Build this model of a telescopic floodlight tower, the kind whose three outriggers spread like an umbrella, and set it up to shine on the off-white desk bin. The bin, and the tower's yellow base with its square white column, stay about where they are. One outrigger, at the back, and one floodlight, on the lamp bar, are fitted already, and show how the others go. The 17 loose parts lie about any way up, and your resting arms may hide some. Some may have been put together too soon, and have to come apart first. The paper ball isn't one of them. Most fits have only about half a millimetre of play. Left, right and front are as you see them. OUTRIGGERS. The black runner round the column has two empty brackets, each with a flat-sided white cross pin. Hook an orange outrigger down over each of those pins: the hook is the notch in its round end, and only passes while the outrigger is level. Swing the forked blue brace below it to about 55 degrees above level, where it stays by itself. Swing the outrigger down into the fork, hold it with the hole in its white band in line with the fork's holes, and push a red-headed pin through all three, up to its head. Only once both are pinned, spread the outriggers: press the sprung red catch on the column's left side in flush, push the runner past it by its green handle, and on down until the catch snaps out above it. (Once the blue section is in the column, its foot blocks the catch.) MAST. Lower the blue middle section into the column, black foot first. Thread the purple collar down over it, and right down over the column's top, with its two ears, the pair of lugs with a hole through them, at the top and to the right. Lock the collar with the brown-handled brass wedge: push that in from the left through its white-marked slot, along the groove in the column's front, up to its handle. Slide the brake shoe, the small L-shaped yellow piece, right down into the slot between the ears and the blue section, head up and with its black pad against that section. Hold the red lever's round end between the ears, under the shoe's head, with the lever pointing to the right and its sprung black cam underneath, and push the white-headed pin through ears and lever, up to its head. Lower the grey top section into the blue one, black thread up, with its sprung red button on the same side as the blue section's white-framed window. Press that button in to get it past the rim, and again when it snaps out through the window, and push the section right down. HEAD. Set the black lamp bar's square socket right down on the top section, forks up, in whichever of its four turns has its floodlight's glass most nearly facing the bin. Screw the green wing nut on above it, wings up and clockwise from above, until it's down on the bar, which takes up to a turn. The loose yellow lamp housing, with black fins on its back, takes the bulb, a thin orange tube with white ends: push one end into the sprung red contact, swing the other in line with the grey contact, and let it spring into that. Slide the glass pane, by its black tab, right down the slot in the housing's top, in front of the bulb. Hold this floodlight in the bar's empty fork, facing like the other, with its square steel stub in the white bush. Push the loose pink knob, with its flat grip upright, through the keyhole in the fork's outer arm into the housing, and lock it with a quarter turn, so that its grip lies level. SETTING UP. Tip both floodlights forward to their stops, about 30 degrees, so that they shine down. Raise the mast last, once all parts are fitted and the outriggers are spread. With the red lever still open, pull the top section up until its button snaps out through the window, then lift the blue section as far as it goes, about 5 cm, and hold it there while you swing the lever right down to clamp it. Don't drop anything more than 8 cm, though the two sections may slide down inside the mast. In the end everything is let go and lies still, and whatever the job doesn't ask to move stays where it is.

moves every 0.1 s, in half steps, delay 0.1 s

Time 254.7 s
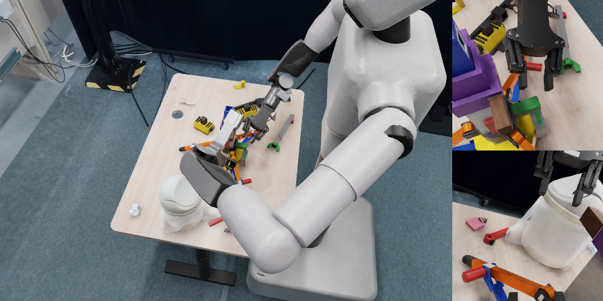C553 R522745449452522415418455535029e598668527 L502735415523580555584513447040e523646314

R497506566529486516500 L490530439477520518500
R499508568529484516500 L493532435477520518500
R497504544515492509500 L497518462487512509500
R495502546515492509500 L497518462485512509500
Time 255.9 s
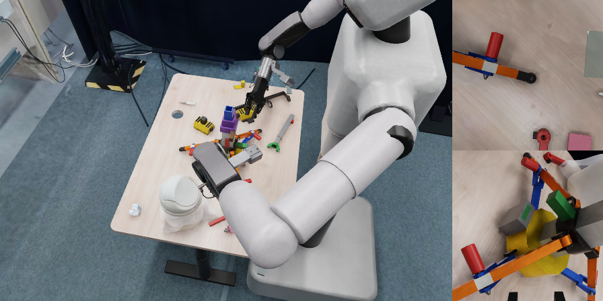C553 R524750482466552421431430484029e598657533 L497748388505599512555507417040e521642315

R503508564523486512500 L503506488481518515500
R496504556517492509500 L506504494487514509500
R498502552517492509500 L506500500496506502500
R503506564523488514500
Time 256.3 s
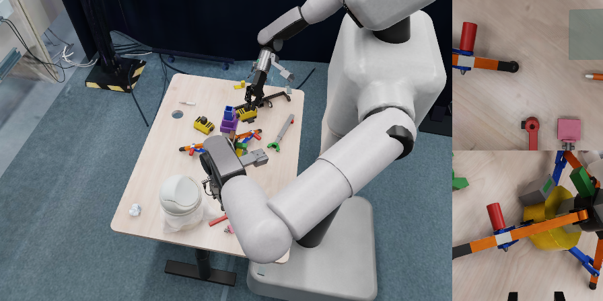C553 R525752492470560426438428468029e598655533 L497749387499600503549503413040e520642317

R498502554517492511500
R498504554517492509500 L502500496
R499508564523488514500 L502500496
R496504554517492509500
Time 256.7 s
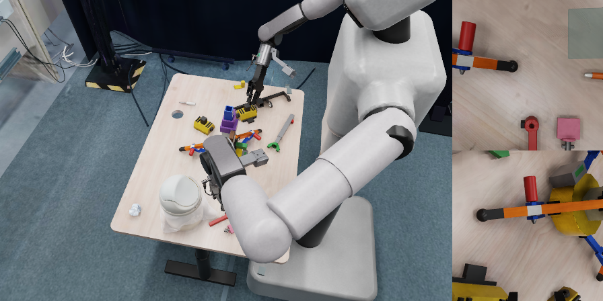C553 R526754504470568433448429452029e599653534 L497749387499600503548503412040e520642317

R498502552517492509500
R499506564523486514500
R500502550515492509500
R500502550515492509500
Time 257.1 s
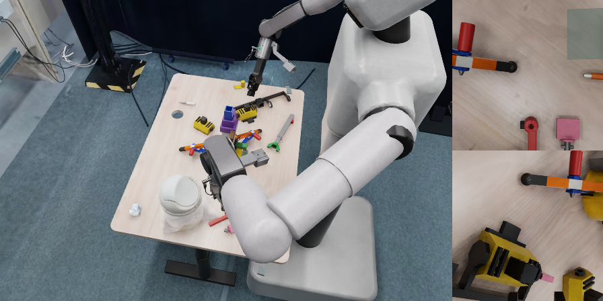C553 R526755513470573439456432441029e599651535 L497749387499600503548503412040e520642317

R503510564525486514500 Le496490504
R503510574529486516500 Le494490506
R505506571527484514500
R507506567527484514500 L500500504
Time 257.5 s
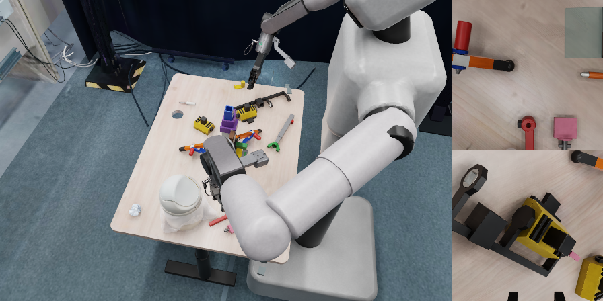C553 R527757527468581450472442424029e600649535 L497749386499600502548502412040e519641317

R503506566529484516500 L500500504
R508508559529484514500 L500500504
R508506553527484514500
R508504529516490507500
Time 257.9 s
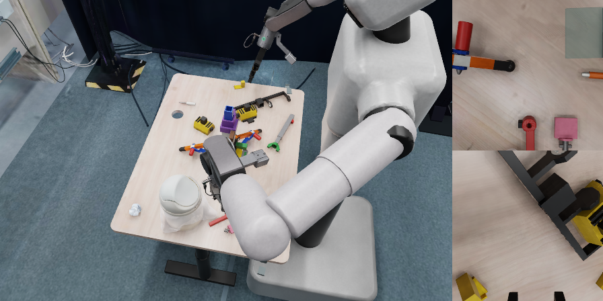C553 R527758538464585462486455412029e601646536 L497749386499600503548503412040e519641318

R506504527516492507500
R504506530521488512500
R508504527516490507500
R509504519514490507500
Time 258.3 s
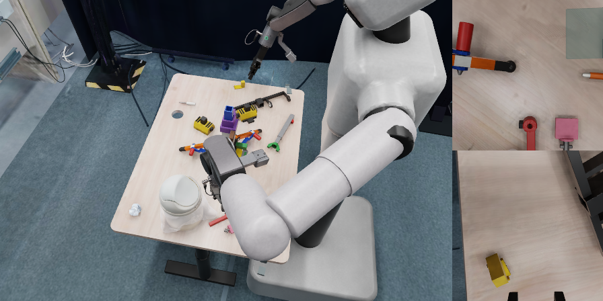C553 R527759544460587470496466406029e603644536 L497749386499600503548503412040e519641318

R505504520517490509500
R509504519516490507500
R507502511510494503500
R505502512514492505500
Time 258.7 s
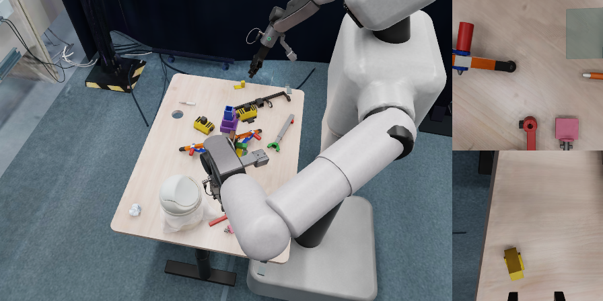C553 R528759548457587477504477403029e604643537 L497749386499600503548503412040e519641318

R503502512519488509500
R507502513517490509500
R507502509519488509500
R507502509525484512500
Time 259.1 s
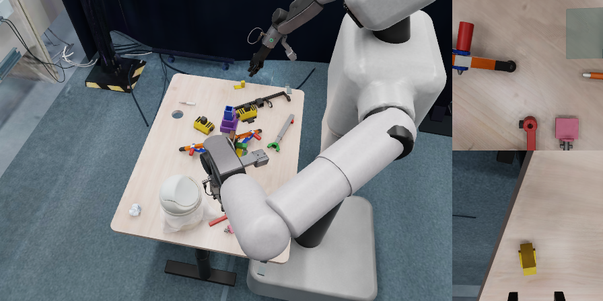C553 R527759551452586485512490401029e605641537 L497749386499600503548503412040e519641318

R506502500516490507500
R508504499
hold
hold
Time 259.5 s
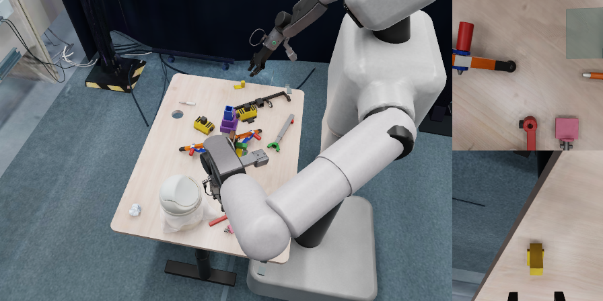C553 R528760551449586490518499402029e606641537 L497749386499600503548503412040e519642318

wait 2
R492516497 L506520504
R480532493502498498500 L512540507
R473542488 L524558506496500500500
R469540490502498498500 L526566506
R476532494 L527570510496502498500
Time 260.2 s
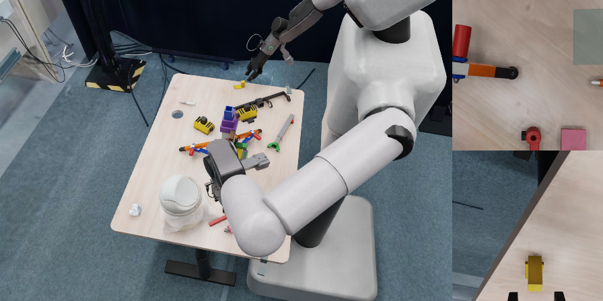C553 R525766550451586490520500402029e603645536 L499757388498600502548503412040e518645321

R480522495 L524566506
R490514499 L518542503
R490512497 L514534501
R490514499 L510536503
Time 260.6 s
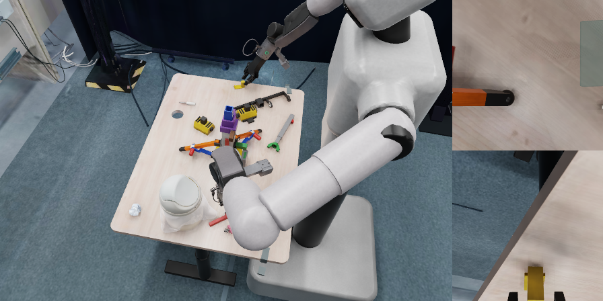C553 R521771550451587491520501402029e601651535 L502768390499600501548502412040e517651326

R492514497 L512534501
R496508498 L508528499496500500500
L506524498
L506520498e508520503
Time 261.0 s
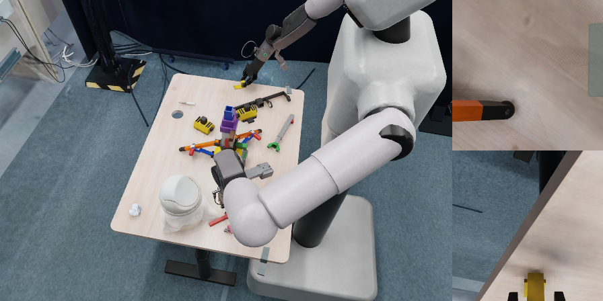C553 R521773549451587491520501402029e599653534 L503773391499600500548501412040e517654329

L504514496e510516497
L504512496
L502514496
L502516498
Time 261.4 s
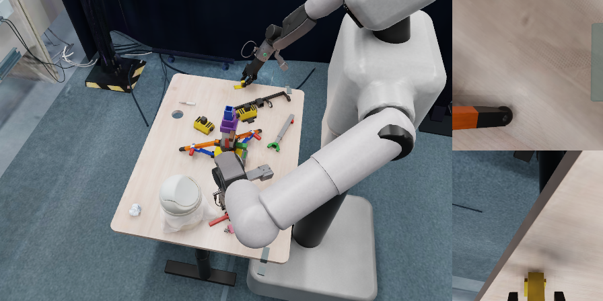C553 R520773549451587491520501402029e599653534 L503776390499600500548500412040e518657329

L504514500
L504510498500500500485
L504506498500500500485
R500500500500500500477 L504504498500500500478
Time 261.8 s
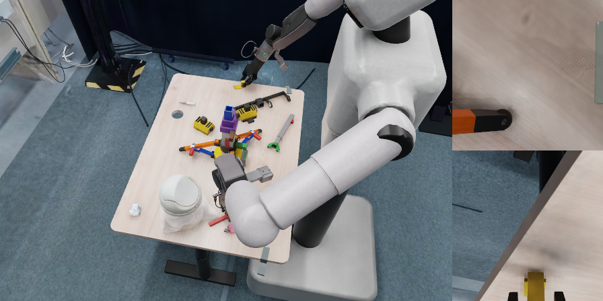C553 R520773549451587491520501402029e599653534 L503778390499600500548501412027e518658330

R500500500500500500477 L502502498500500500485
R500500500500500500486 L502502498500500500490
R500500500500500500493 L502502498500500500491
R500500500500500500493 L502502498500500500491
